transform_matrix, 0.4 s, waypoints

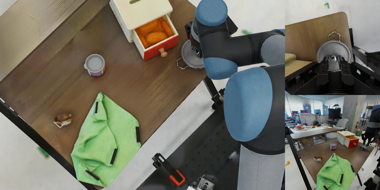R 512 -168 59, 0 0 -100, -99 13 -1, 24. Camera 269 284 1438, 18 -16 -97, -67 -74 0
matrix: -0.133 -0.991 0.005 0.512 -0.991 0.133 -0.002 -0.168 0.002 -0.005 -1.000 0.059; gripper: 0.024

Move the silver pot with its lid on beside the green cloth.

matrix: -0.133 -0.991 0.004 0.513 -0.991 0.133 -0.002 -0.169 0.002 -0.005 -1.000 0.063; gripper: 0.037
